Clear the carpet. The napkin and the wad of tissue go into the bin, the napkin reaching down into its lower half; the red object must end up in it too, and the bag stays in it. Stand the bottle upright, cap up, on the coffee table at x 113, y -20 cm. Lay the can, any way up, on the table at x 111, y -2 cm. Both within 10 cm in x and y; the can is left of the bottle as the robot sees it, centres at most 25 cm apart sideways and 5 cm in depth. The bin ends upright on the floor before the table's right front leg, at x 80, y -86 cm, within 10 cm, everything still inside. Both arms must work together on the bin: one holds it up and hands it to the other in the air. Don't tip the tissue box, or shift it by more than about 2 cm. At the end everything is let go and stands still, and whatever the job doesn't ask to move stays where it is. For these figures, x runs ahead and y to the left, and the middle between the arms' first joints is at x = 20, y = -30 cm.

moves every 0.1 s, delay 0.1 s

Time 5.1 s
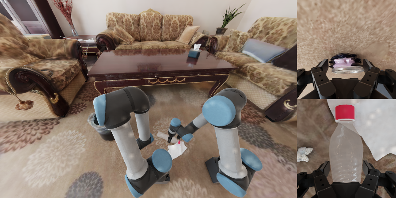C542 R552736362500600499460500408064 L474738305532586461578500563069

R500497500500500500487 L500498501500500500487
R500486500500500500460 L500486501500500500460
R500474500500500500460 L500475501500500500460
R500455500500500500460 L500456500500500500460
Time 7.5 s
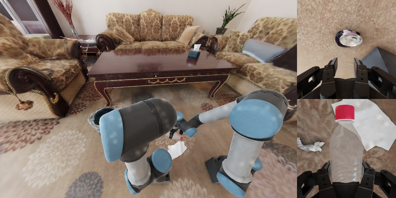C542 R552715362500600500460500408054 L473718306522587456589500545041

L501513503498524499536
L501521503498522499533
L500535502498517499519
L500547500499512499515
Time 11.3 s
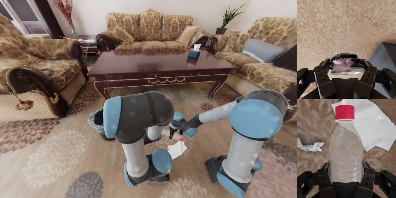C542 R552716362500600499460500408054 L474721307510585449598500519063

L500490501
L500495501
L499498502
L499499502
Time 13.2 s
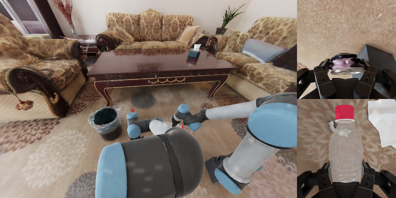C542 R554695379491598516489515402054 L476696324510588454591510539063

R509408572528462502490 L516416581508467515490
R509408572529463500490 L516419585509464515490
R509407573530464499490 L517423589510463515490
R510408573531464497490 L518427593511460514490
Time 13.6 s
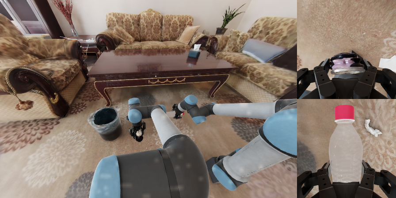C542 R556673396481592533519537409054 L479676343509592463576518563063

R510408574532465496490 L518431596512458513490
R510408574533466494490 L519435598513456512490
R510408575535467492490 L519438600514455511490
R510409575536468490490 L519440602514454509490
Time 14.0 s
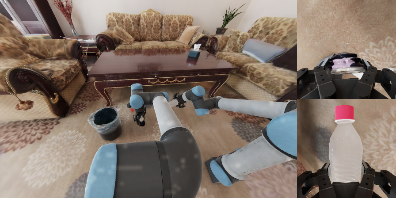C542 R559652414471582549545557431054 L483659366509597476547518586063

R510409576537469489490 L519441603514454508490
R510410576538470487490 L520441603514453506490
R510412577539472486490 L520441604515453504490
R510413578540474484490 L520442604515452502490
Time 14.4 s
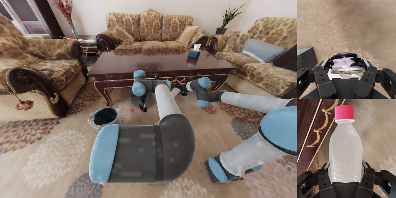C542 R561630432463568563564568465054 L487645390508599491509509599063

R510414578541475483490 L520442604515452501490
R510415579543477482490 L519442604515452498490
R511415579543479481490 L519442604515453497490
R511416580544482479490 L519442604515453495490
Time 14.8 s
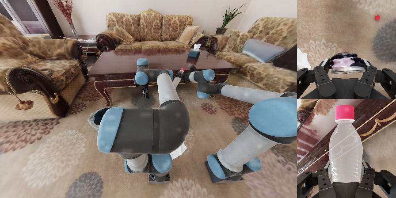C542 R563608451456549575577564503054 L491630415507600507469496595063

R511416580545484478490 L520442604516453493490
R511417580545486477490 L520442604516453491490
R511418580546488477490 L520442604516454490490
R506425584543491478490 L520442604516454488490
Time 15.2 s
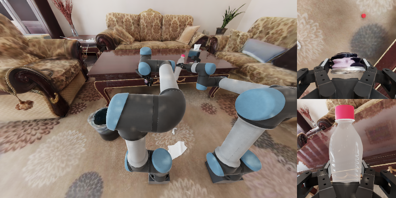C542 R566587470451528583584542535054 L495616440506597522435487574063

R500433587541494479490 L520442604516455486490
R488453592533496483490 L520444605516456484490
R477470595527498486490 L520445606516457483490
R465492595518499491490 L518457609515462483490
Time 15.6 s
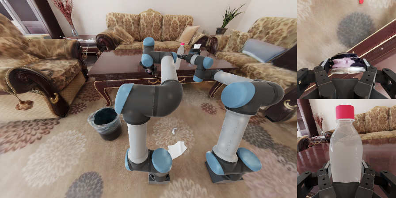C542 R566570491449507586586512550054 L499602464505593537410488542063

R457509593511499494490 L516469612513466484490
R457522580505500497490 L512491613510475488490
R460530569 L509510613507483491490
R469534549 L506525604504490494490
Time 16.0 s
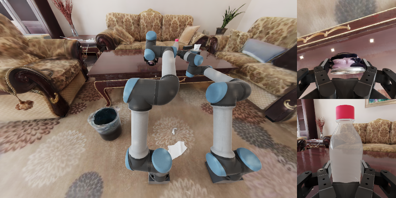C542 R558569513449500586586501551054 L503593491504587549401497514063

R478536533 L504534595502495497490
R486534519 L502540573501498498490
R492532511 L501543554
R495525506 L501540533
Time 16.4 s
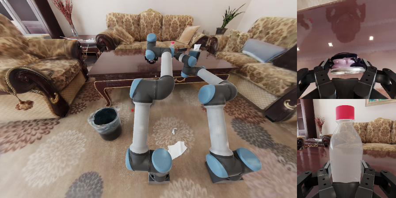C542 R552576522449500586586501551054 L504599514504586551400500508063

R497518503 L501536519
R497513502500499500531 L501526510500500500522
R498510502500499500531 L501518505499500500522
R498509501499499500531 L501512503499500500522
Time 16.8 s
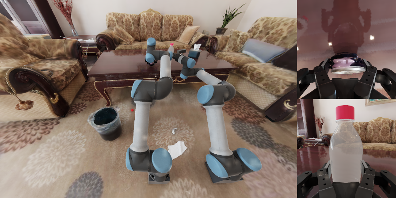C542 R552579523449499586586500551054 L504607520504585552400500507063

R498508502499500499531 L501508502499500500522
R499506501499500499530 L501506502499500500518
R499505501499500499515 L501505501
R499503501 L501504501
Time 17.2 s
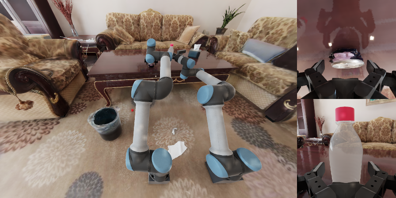C542 R552580523449500586586500551085 L504609520504586551400500507084

R499502500 L501503501
hold
hold
hold
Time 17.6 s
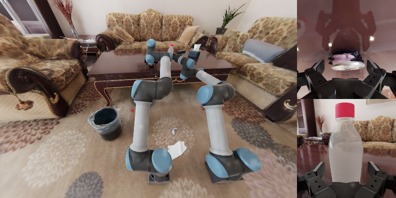C542 R551581523449501586586500551085 L504610520504586551400500507085

hold
R501498500
R501498500
R501498500
R501498500
R501498500
R506498491 L500490494
R512498481 L499480488
R523498463 L500464475
R533498447 L501452463
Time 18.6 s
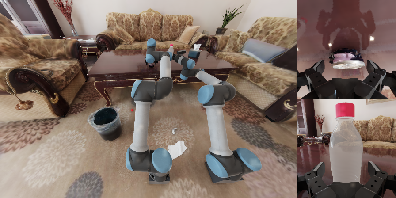C542 R552582522449501586586500551085 L504608520504586551400500507085

R542502430496500499500 L507454446498501501500
R549507417492500498500 L513460433497502502500
R552517408482500494500 L522475417495503503496
R554527404473501491500 L530488405493505503500
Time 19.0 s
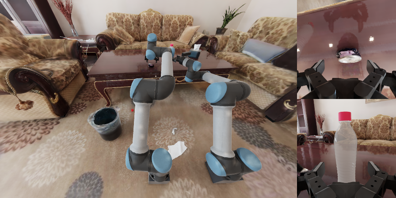C542 R561582507449504586586501551085 L506598509504587550400500508085

R553539403462502487492 L535500397492505503493
R551549403453503484492 L538508392491506503493
R550557403447505481488 L540519392491506504494
R549561403444506480488 L541528394490506504494
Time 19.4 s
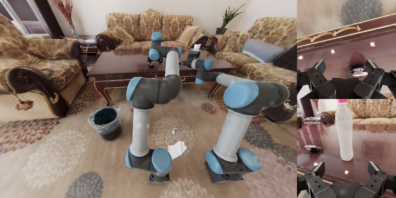C542 R574590485452533581587507548083 L514596485504590544401498512079

R550563402443508478488 L542541399490507504494
R550562401442509477491 L542552404490507504495
R550561401443510475490 L541565413491507503494
R550559401443511474491 L540575420491507503495
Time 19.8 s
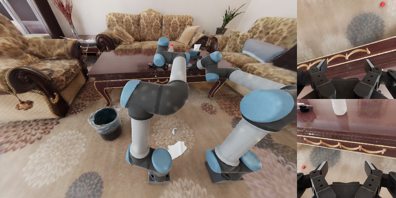C542 R585605463466574558592512538072 L524605461503593536402496518073

R547553408448510475491 L538584428491506503495
R543547415453510476493 L537590434491506503495
R535536431462508480494 L536593438491506502495
R527528445470507483500 L536595440492506502495
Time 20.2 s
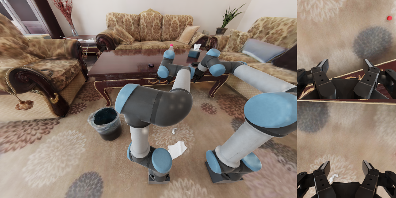C542 R597619441488597521597507524063 L534624443502596528403495524068

R518518464480504489500 L536596441492506502495
R511511478488503493500 L536596441492506502495
R505506489494501496500 L536597441491506502495
R502503495497501498500 L536596441491506502495
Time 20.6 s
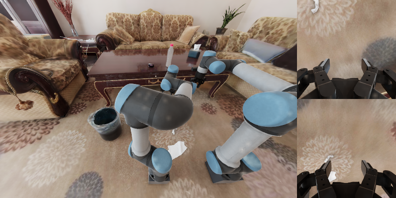C542 R602624431499600502598501519060 L542647429502598522404495529064

R500502498 L536596441491506502495
L536597441491506502495
L536598441491507501495
L536598441491507501495
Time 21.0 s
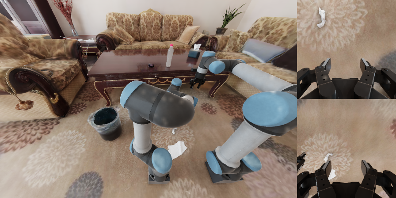C542 R602625430500600500598500519060 L551670416501599514406496534059

L536597441491507501495
L536597441491506501495
L533590445492506501500
L530583449492505501500
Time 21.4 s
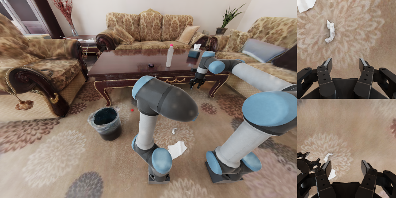C542 R602625430500600500598500518060 L561693402501600507408498540054

L524568458494504501500
L518554466495503501500
L512536477496502500500
L506522485
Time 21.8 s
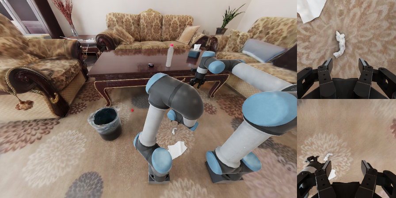C542 R602625430500600500598500518060 L567710392500600502410500543053

L503513491
L501507495
L500504497
L499502498
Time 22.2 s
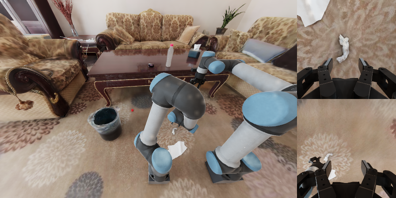C542 R602625430500600500598500519060 L569714389501600500410501544053

L499501498
hold
hold
hold
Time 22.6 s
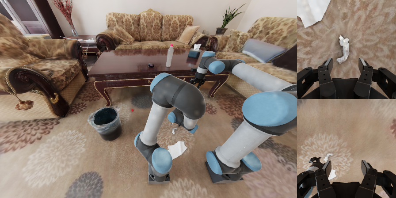C542 R602625430500600500598500519060 L568715389501600499410501544053

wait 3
L500511500
L500522500501499500500
L500540499501498500500
L500555498500497501500
L500556498
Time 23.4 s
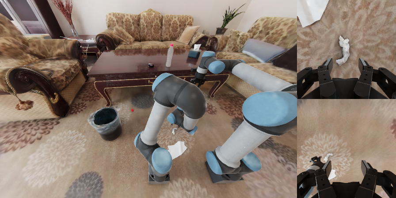C542 R602625430500600500598500519060 L569719389501600500410501543053

L499553498
L499545499
L499538499
L499526500500499500480
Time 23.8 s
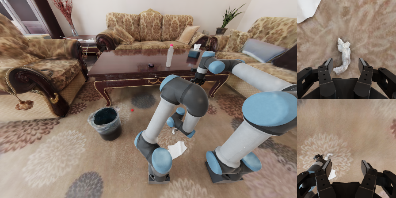C542 R602625430500600500598500519060 L568732388500600499409500541053

L500517500501499500480
L500509501501499500471
L501505501501500500472
L500502501500500500481
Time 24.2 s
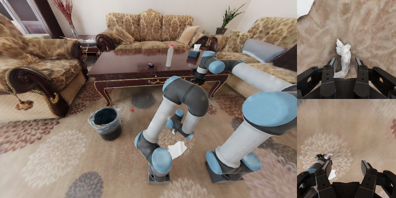C542 R602625430500600500598500519060 L568737388500600500409500541035

L500501500500500500485
L500499500500500500486
L500498500500500500487
L500486501500500500481
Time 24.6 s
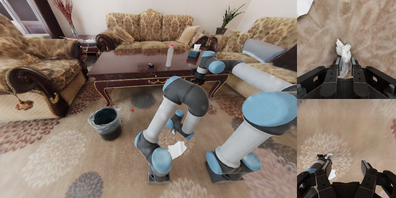C542 R602625430500600500598500519060 L568737388500600500409500541019

L500474501500500500482
L500455500500500500482
L499440500500500500482
L499439500
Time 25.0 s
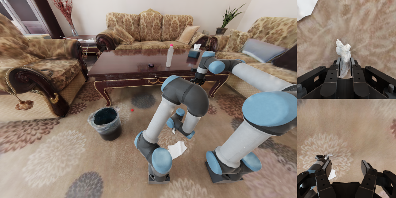C542 R602625430500600500598500519060 L569732388500600500409500541017

L499444500
L499459500
L499473500
L500484500
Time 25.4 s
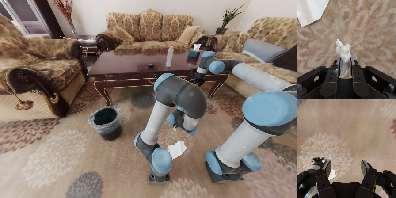C542 R602625430500600500598500519060 L568719388500600500409500541017

L500491501
L500495501
L500497501
L500497501
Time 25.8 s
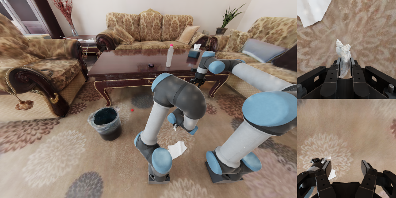C542 R602625430500600500598500519060 L568717388500600500409500541017

L500498501
hold
hold
hold
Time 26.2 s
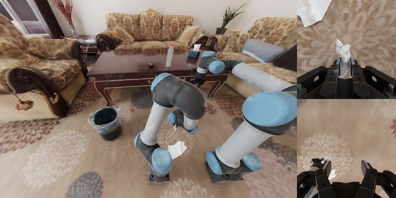C542 R602625430500600500598500519060 L568716388500600500409500541017

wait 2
L492494500
L483487500499499500490
L466473499499498499490
L451462498
L435449497498497499490
L423441496498497498490
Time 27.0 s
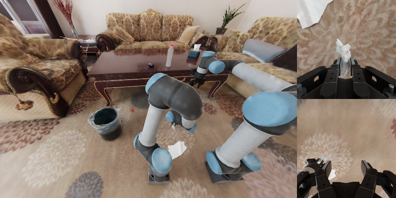C542 R602625430500600500598500519060 L562710389501600500408501540017

L415435495497496498490
L410431494497496498490
L408429494497496498490
L408428494497496498490
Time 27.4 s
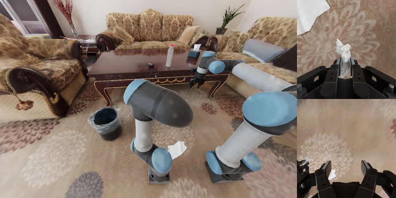C542 R602625430500600500598500519060 L542695389502600498407503537017

L408428495497496498490
L408428495497496498490
L406430495497496498490
L404433495497496498490
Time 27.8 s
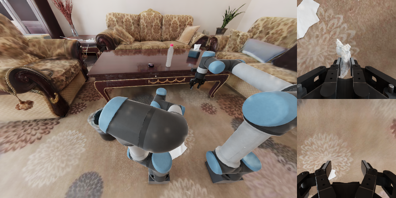C542 R602625430500600500598500519060 L520678388504600495406505534017

L401438495497495498490
L398443495497495498490
L395450495497495498490
L392455495497495498490
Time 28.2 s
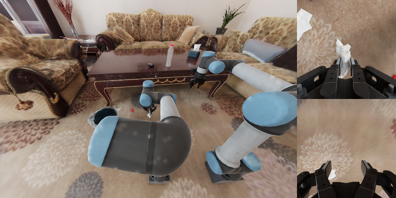C542 R602625430500600500598500519060 L496663388505600493405507530017

L389463495497495498490
L387469495497495498490
L385478495497495498490
L384484495497495498490
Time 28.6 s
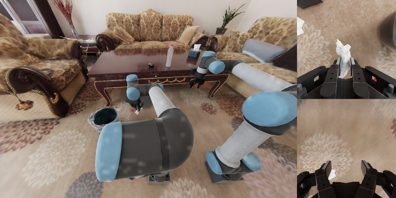C542 R602625430500600500598500519060 L470653387507599491404509526017

L383491495496495498490
L383495495496495498490
L383498495496495498490
L383500495496495498490
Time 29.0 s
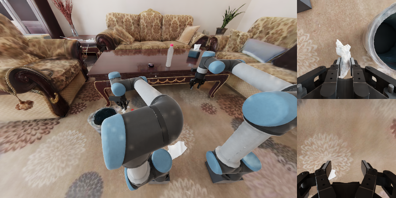C542 R602625430500600500598500519060 L442649387509599489403511521017

L391502495496495498490
L398502496497495498490
L418503496497496498490
L434503497498497499490
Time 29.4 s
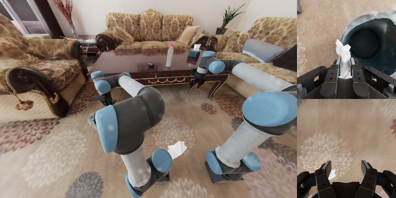C542 R602625430500600500598500519060 L416649386511598487402513517017

L457503498
L474503499
L486502499
L493502500
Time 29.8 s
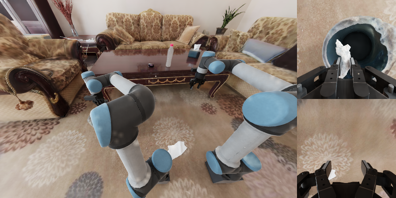C542 R602625430500600500598500519060 L403649385512598486402514515017

L497502500
L499502500
hold
hold
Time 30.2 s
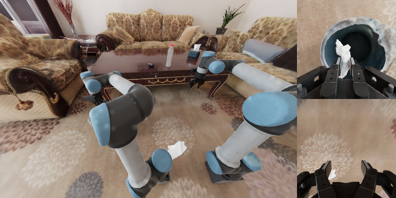C542 R602625430500600500598500519060 L402650385512598486402514515017

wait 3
L501510500
L501520500
L501539500
L501555500
L501570500
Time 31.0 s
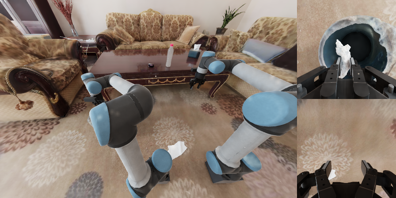C542 R602625430500600500598500519060 L402654385512598485402514515017

L501579500
L501585500
L501588500
L502590500
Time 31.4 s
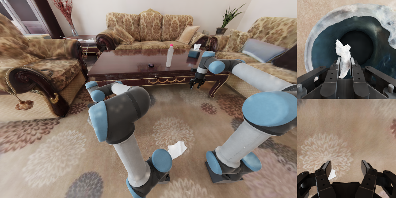C542 R602625430500600500598500519060 L402672385512598485402514515017

L502590500
L502590500
L502591500
L502589500
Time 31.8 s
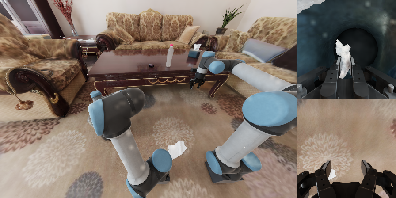C542 R602625430500600500598500519060 L402693385512598485402514514017

L502587500
L502576500
L502567500
L502555500
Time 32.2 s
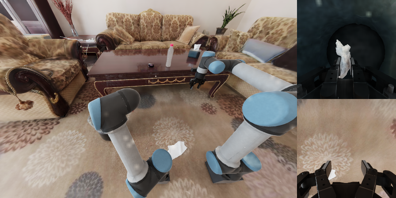C542 R602625430500600500598500519060 L402713385512598485402514514017

L502545500
L502531500500500499520
L501520501500500499520
L501511501500500499520
